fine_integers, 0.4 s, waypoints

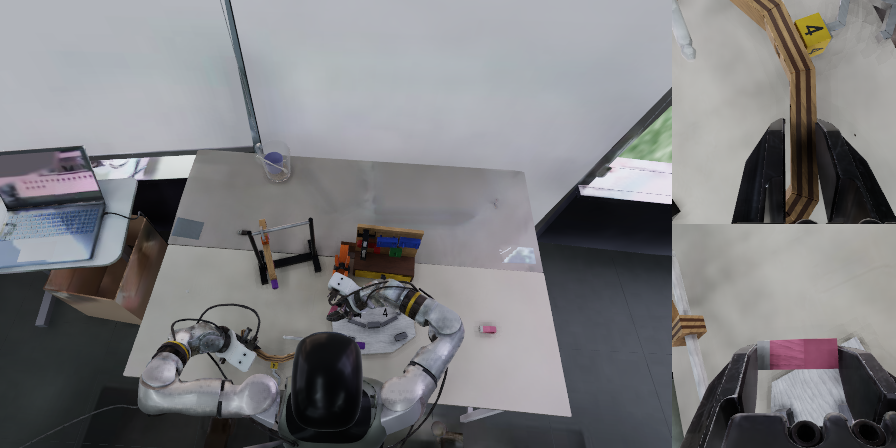R 253 1 87, -6 63 -78, 87 -35 -35, 42. L 146 201 76, 4 -54 -84, -83 45 -33, 14. Camera -90 -17 1136, 51 2 -86, 4 -100 0
25314,76,8710,-21449,-12815,-3857,4235,14571,20117,7552,13305,-24782,7572,1385

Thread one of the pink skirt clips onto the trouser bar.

25583,5644,11308,-20255,-13106,-3017,0,14598,20096,7556,13316,-24789,7595,0
